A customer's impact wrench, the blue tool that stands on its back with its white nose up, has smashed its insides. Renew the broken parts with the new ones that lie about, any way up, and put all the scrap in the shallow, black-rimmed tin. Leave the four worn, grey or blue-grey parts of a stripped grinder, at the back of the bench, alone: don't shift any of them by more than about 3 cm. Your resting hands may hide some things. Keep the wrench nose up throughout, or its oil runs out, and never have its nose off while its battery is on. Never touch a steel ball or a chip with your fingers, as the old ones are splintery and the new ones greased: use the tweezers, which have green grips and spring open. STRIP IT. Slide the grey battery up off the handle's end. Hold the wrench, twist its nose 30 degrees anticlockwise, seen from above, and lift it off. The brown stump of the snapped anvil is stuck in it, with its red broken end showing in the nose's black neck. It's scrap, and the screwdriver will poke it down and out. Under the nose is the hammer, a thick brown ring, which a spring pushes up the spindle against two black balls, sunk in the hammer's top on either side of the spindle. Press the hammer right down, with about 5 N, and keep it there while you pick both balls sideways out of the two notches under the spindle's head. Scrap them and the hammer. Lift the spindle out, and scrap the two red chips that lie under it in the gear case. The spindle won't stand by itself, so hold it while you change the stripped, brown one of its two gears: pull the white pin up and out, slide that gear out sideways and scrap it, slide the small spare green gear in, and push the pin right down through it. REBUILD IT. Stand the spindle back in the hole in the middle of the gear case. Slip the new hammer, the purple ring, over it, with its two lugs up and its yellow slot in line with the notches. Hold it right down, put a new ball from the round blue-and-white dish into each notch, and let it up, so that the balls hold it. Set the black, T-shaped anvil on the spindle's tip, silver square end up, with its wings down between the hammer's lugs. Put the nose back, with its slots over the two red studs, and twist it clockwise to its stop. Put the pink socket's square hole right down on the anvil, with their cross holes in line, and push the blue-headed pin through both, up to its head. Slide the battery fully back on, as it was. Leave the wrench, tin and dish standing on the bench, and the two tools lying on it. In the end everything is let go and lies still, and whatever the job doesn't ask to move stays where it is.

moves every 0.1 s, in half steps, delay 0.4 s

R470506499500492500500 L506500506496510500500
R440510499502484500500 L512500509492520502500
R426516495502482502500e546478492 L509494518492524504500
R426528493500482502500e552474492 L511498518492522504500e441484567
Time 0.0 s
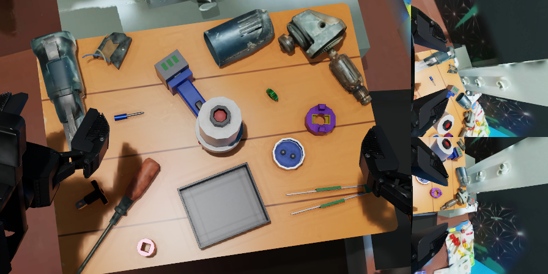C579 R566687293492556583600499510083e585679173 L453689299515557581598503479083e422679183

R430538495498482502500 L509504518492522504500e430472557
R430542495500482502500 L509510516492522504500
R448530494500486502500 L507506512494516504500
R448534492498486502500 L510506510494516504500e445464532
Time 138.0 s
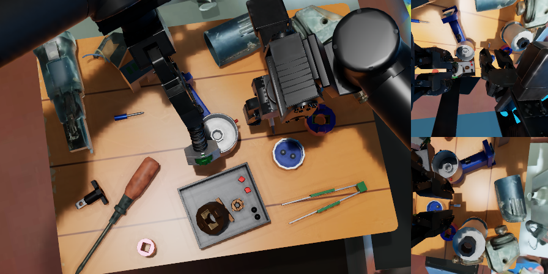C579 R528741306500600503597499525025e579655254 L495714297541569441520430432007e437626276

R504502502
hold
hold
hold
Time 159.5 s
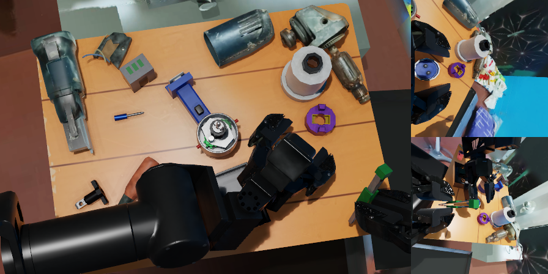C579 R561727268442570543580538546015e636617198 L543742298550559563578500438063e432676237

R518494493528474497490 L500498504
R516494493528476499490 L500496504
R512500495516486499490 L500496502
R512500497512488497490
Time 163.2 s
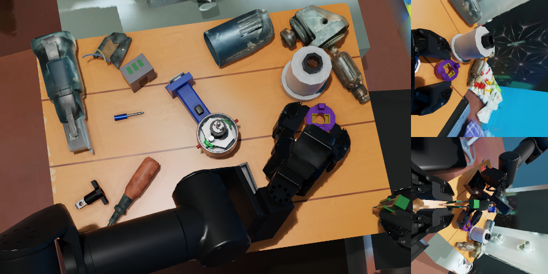C579 R568725266424550542548500588015e635625194 L550752307544555571585500447050e449679236

hold
hold
L500480500
L500460500
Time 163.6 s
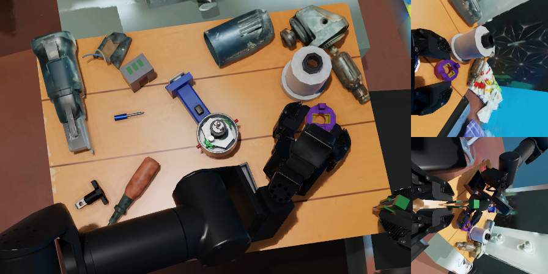C579 R568725266424550542548500588015e635625194 L550752307544556570585500447050e448679236

L490436500
L478426501
L470428501
R481488515500502500490 L464432500502504498490
R463474528500504500490 L456436498502510498490
R452464536502506500490 L448440498502512498490
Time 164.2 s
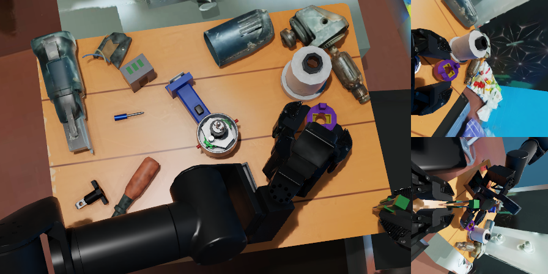C579 R568725266424550542548500588015e635625194 L549744306544557570585500447050e443678237

R446474540 L450442498502520498490
R440484543502504502490 L452444496502526500490
R440486547502506502490 L450448500504524500490
R440490547502506500490 L450448498504524500490e426456499
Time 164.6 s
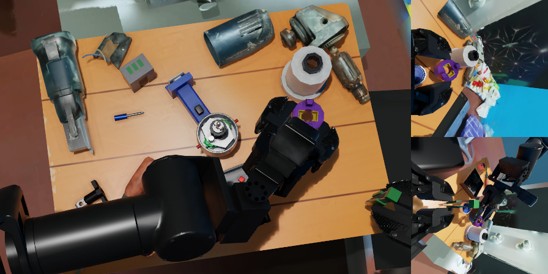C579 R564722269425551543550500586015e635625194 L541732304547557567582500443050e430674240

R440492547502506500490 L448452496502526500490
R440494547502506500490 L448450498502524500490
R444502545502506500490 L442452499504526500490
R448508542 L440454497504528500490
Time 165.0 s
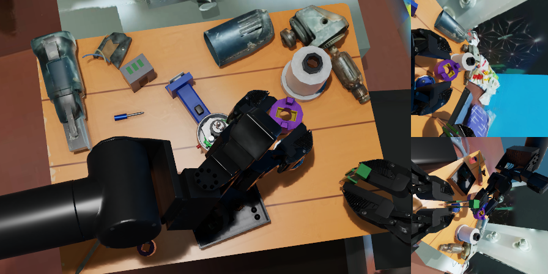C579 R553720277427551546554500584015e634630194 L531723302559557558571499429050e414666242

R455512534500504500490 L442460501504524500490
R473514525500504500514 L452474500502520500490
R487518515502504500509 L458488500502518500490
R494520508500502498506 L464496500504516500490
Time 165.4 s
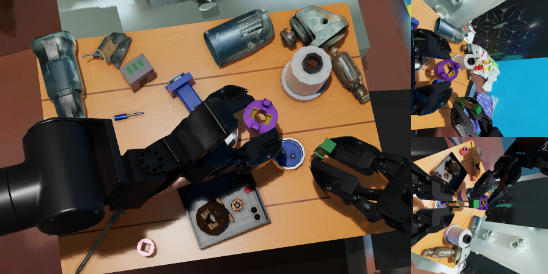C579 R541720285429550549557500582015e630642194 L520715299569557545555499416050e401655241

R494516506 L470500499502512500490
R498508506e490516496 L484498501502506500490
R500512502e492514492 L492504504
R504514502 L498510502502504500490
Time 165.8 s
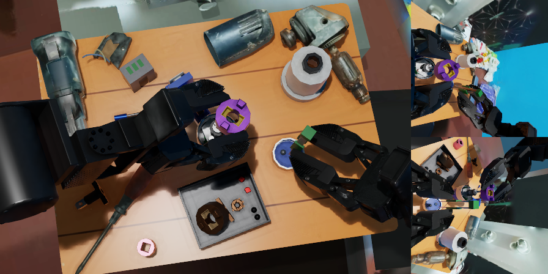C579 R535722289430550551559500581023e626650195 L511712297575556534542499409050e392647239

R504514502 L498514502
R502512500 L502512502
R500512500 L502510500e504514494
R500512500 L502512498500504498490
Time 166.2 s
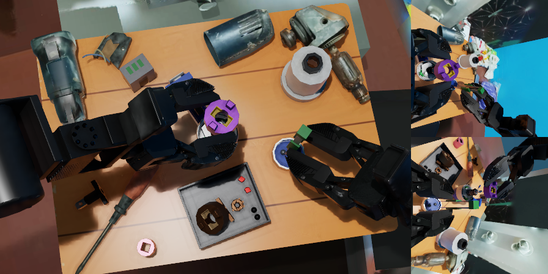C579 R535724290430550551558500581023e624652195 L508713297577556531537500407050e390645237

R502510500 L500510500
R502506502 L500504504
R500504502
L504496500
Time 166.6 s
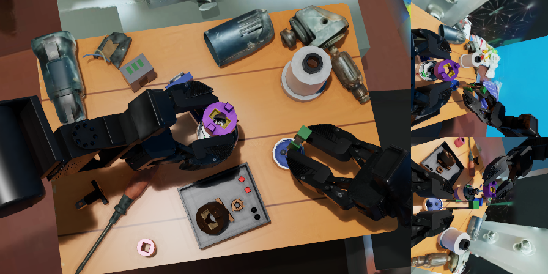C579 R535726290430550551559500581023e623653195 L507716297577557530536500407050e390646237

R502504502 L502496500
R502504502 L502496500
L502498502
hold
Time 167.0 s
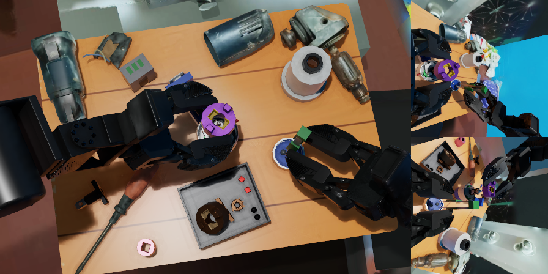C579 R535727290430550551559500581023e623654195 L507717297577556529535500406050e391647236

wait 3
R494512500502502500500
R488524503
R488534501
R496534502
R500526500
R500518500
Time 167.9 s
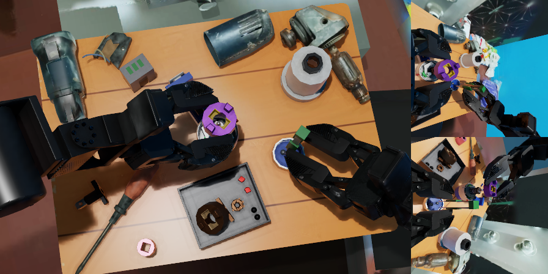C579 R535728291431550551559499581023e622655195 L507716297578556529535500406050e391647236

R500510500
R500506500
R500502502502500500484
R500500500500500500484
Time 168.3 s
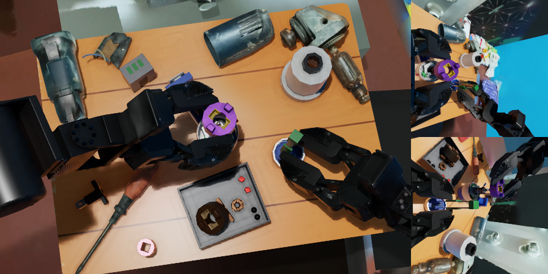C579 R533734291431550552559499580023e619659195 L507716297578556529535500406050e391647236

R500500500500500500487
R502502500500500500489
R500500500500500500489
R500500500500500500489
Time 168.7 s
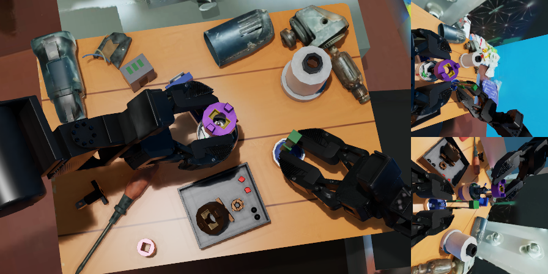C579 R533735291431550552559499581020e618660195 L507716297578556529535500406050e391647236

R500492500
R500482500
R500460500
R498442500
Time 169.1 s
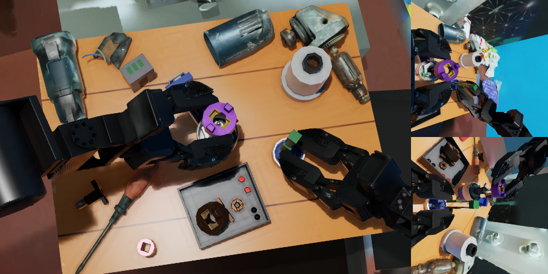C579 R533735291430550552559499581019e618660195 L507716297578556529535500406050e391647236

R498458500
R496480500
hold
hold
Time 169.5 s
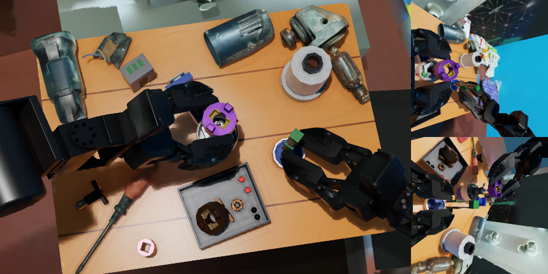C579 R533731291431550552559499580019e620658195 L507716297578556529535500406050e391647236

hold
hold
L500504500
L500510500
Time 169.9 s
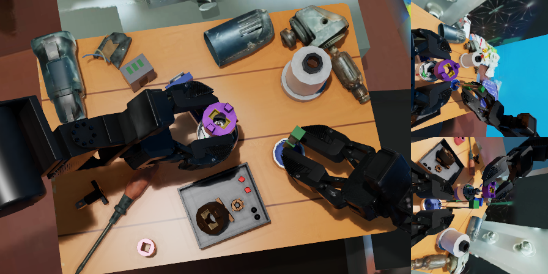C579 R533727291431550552559499581019e622655195 L507716297578556529535500406050e391647236

L500514498
L500516498
L500514498
L500512498
L500514496
L500516496
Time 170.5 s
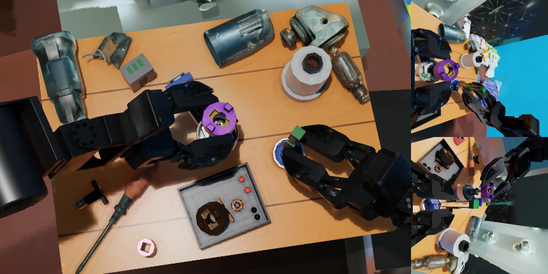C579 R533727291431550552559499581019e622655195 L507718298578556529535501406050e391648236

L500514496
L500512498
L500514498
L498518496
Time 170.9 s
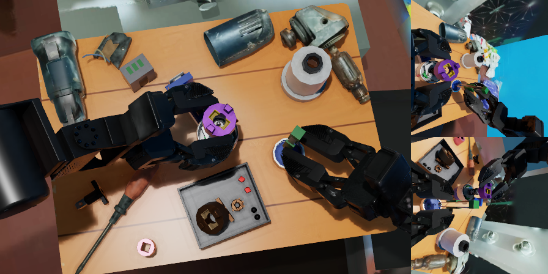C579 R533727291431550552559499581019e622655195 L507720298578556529535501406050e392649236

L498514496
L500510498
L500512498
L500514496
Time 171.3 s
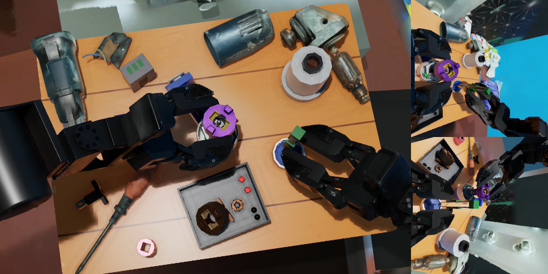C579 R533727291431550552559499581019e622655195 L507722298578555529535501406050e393650236

L500510496
L500510498
L500512498
L498516496
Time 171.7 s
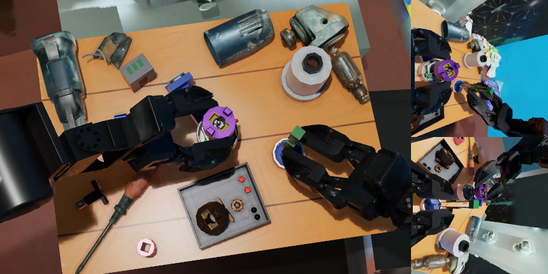C579 R533727291431550552559499581019e622655195 L507724298578556529535501406050e393651236

L496516494
L494518494498502504490
L494520494
L494522496
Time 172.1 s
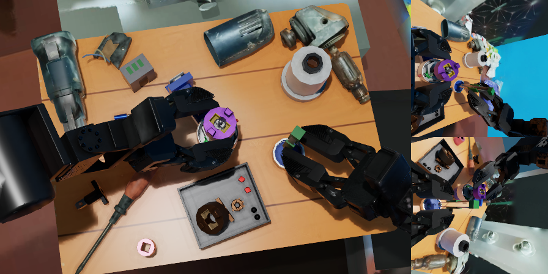C579 R533727291431550552559499581019e622655195 L508725298578555529535501406050e394651236

L496518496
L494520494
L494522494
L492524492
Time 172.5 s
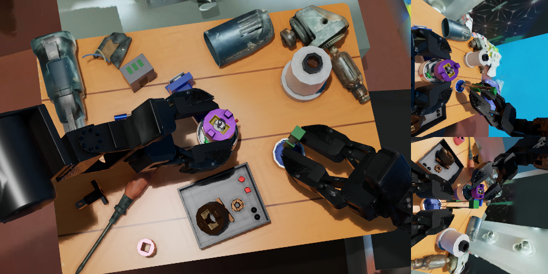C579 R533727291431550552559499581019e622655195 L508727298578555529534501406050e394652236

L494520494
L494516494
L494512494
L494512494
